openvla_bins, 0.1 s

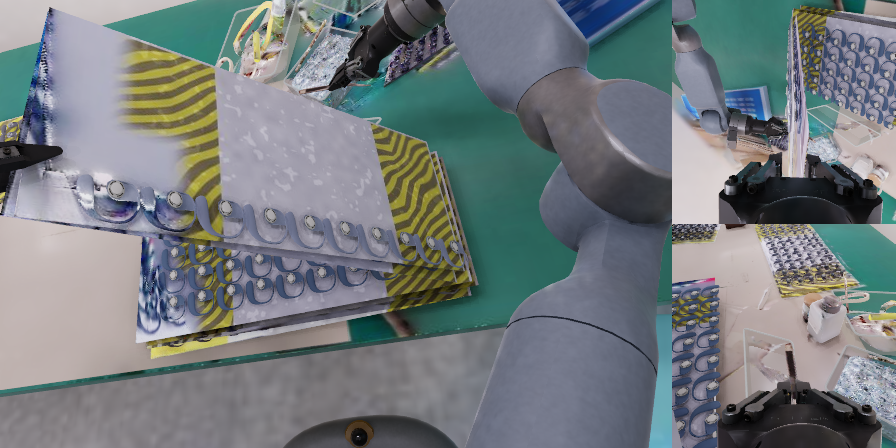R -6 -241 787, -57 30 77, 9 -90 42, 6. L -258 -57 400, 64 -31 71, -57 43 70, 23. Camera 763, -21 -41 -89

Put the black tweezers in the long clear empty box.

118 135 143 125 132 128 0 128 128 128 128 128 128 0
